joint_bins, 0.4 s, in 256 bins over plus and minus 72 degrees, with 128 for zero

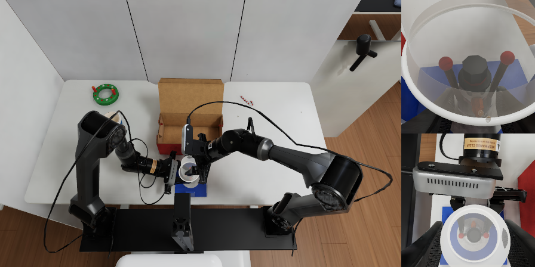R joints 50 82 -48 36 37 -67, 150 2 176, 0 59 -81, 100 0 0, 54. L joints -30 121 -26 65 -61 0, 154 11 41, -8 -86 -50, -100 9 0, 38. Camera -143 -25 933, 48 -2 -88, -1 -100 1

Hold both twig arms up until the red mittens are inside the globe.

127 130 133 134 123 119 124 128 128 128 128 128 128 93
